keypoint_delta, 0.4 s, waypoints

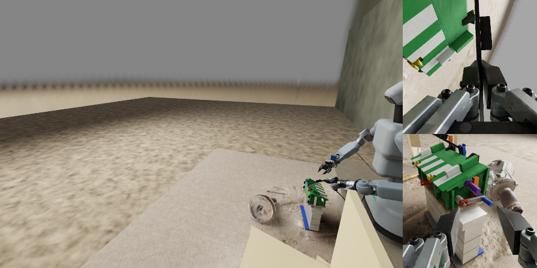R 1132 889 1740, -79 23 -56, -60 -13 79, 43. L 1012 833 1493, -38 31 87, -40 -90 14, 5. Camera 1219, 0 28 96, 100 0 0

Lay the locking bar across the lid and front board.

R500500500502500496497499504 L509525496498483502489476505
